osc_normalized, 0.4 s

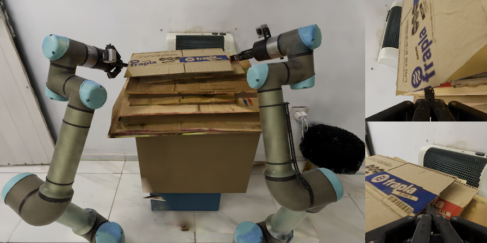R 381 -226 889, 66 61 -44, 67 -74 0, 1. L 364 228 862, 75 -47 -47, -54 -2 -84, 0. Camera -564 1 1213, 83 -1 -56, -1 -100 1

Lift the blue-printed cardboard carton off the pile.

[0.000, 0.000, 0.000, 0.000, 0.000, 0.000, 1.00, -0.001, -0.020, 0.002, 0.000, 0.000, 0.000, 1.00]
